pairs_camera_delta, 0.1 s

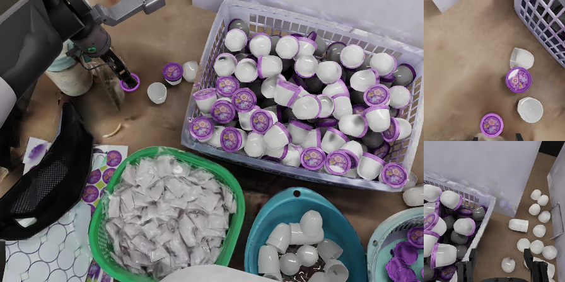R 455 -28 729, 0 -59 81, 100 -4 -2, 70. L -191 -153 927, 17 22 96, 56 78 -27, 57. Camera 900, 0 -33 -94

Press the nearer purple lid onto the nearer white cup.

L: position x=-7 y=-1 z=+1 rotation rx=-0.2 ry=-0.8 rz=+0.8 grip=+1
